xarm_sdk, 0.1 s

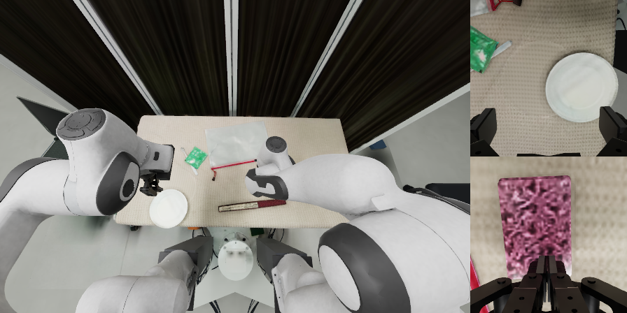R 438 -119 25, -1 1 -100, -100 -2 1, 1. L 333 257 307, 0 1 -100, -100 -1 0, 85. Camera 197 10 866, 36 1 -93, 3 -100 0
right.set_servo_cartesian([438.0, -119.3, 25.2, 179.6, 0.3, -89.0])
right.set_gripper_position(13)
left.set_servo_cartesian([333.3, 256.7, 306.9, 179.7, 0.7, -89.5])
left.set_gripper_position(849)

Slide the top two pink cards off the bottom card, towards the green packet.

right.set_servo_cartesian([438.8, -81.4, 7.3, 179.8, -0.2, -88.5])
right.set_gripper_position(2)
